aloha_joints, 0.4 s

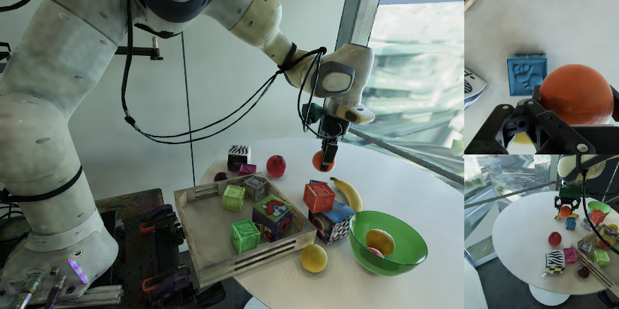R joints 15 39 -17 -87 16 122 32, 700 26 110, -4 4 -100, 62 78 1, 67. Camera 188 -454 480, 33 82 -48, 93 -36 2
[0.262, 0.683, -0.299, -1.520, 0.274, 2.125, 0.565, 0.77]

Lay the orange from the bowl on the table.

[0.366, 0.801, -0.289, -1.436, 0.249, 2.193, 0.724, 0.31]
